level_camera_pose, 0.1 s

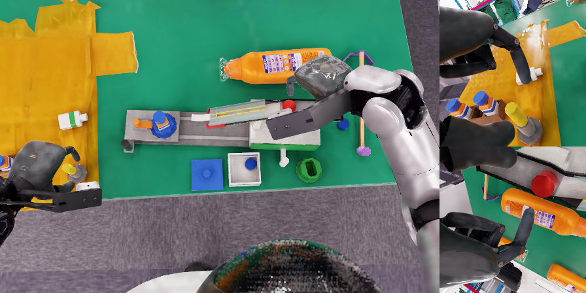R 163 750 282, -14 99 -5, -51 -3 86, 47, tips 26 115 129, 35 134 155, 23 95 76, -2 102 77, -25 106 74. L -327 852 160, 16 99 6, -15 9 -98, 45, tips 48 -119 121, 48 -137 149, 20 -97 66, 0 -104 68, -17 -108 66. Camera 985, 0 97 24, 100 0 0
R541687320486599495449497586047t500500500i500500500m500500500r500500500l500500500 L418713290516599506485509402045t500500500i500500500m500500500r500500500l500500500

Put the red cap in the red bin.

R540690321486599496452497588044t500500499 L418713290516599506485509402050i500501500
